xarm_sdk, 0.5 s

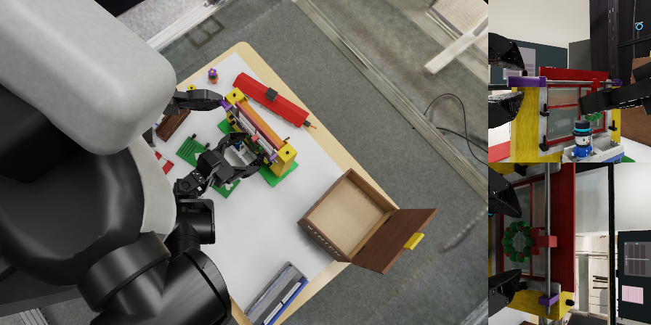R 332 -13 142, 94 3 -34, 3 -100 0, 71. L 324 136 192, 79 -61 0, 0 0 -100, 29. Camera 117 -236 1142, 15 19 -97, 78 -62 0
right.set_servo_cartesian([331.9, -12.9, 141.8, 179.3, -70.1, 2.3])
right.set_gripper_position(655)
left.set_servo_cartesian([324.3, 136.4, 192.3, -89.8, 0.0, -127.8])
left.set_gripper_position(271)

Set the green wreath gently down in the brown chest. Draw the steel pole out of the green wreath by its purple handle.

right.set_servo_cartesian([332.0, -11.8, 141.8, 179.5, -70.2, 2.2])
right.set_gripper_position(593)
left.set_servo_cartesian([323.3, 136.4, 192.4, -89.7, 0.0, -127.8])
left.set_gripper_position(217)
